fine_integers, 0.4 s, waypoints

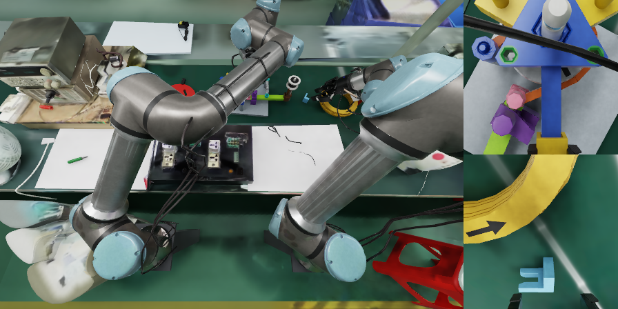R 680 -410 68, 30 54 -79, -88 48 0, 50. L 726 -109 124, 0 1 -100, 92 39 0, 26. Camera 76 1 753, 38 0 -93, 1 -100 0
68006,-41019,6767,-12986,21773,4426,5008,72646,-10854,12381,-17299,-26157,-84,2553

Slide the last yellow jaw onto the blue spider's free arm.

68008,-41020,6768,-12990,21769,4442,4966,72281,-10105,12228,-17309,-26118,-115,0
